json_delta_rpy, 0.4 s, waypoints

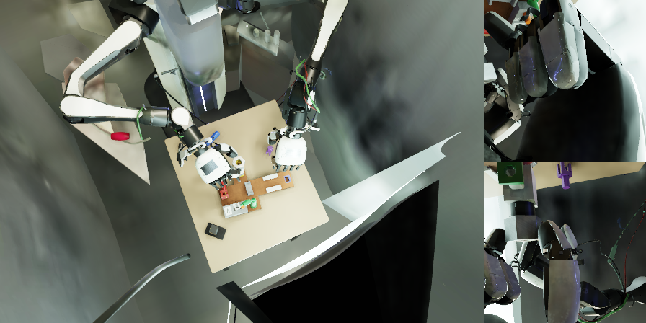R 413 -14 148, 11 93 -34, -99 11 0, 37, tips 43 104 67, 46 42 73, 22 75 5, 35 74 -9, 46 75 -28. L 410 116 126, -38 -69 -62, 92 -28 -26, 33, tips 38 -104 73, 39 -44 75, 22 -73 14, 36 -74 -2, 51 -73 -16. Camera 766 -135 1452, -26 10 -96, 37 93 0

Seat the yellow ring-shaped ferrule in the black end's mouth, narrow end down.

{"right": {"position": {"x": -6.1, "y": 3.5, "z": -2.2}, "rotation": {"roll": -0.5, "pitch": -0.2, "yaw": -13.9}, "grip": 0.23, "thumb": {"thumb_x": 0.0, "thumb_y": 0.8, "thumb_z": 0.1}, "index": {"index_x": 0.0, "index_y": -0.6, "index_z": 0.1}}, "left": {"position": {"x": -0.3, "y": -0.6, "z": -0.1}, "rotation": {"roll": -0.2, "pitch": 0.4, "yaw": -0.2}, "grip": 0.42, "thumb": {"thumb_x": 0.2, "thumb_y": 1.2, "thumb_z": -0.3}, "index": {"index_x": 0.0, "index_y": -0.5, "index_z": -0.1}}}
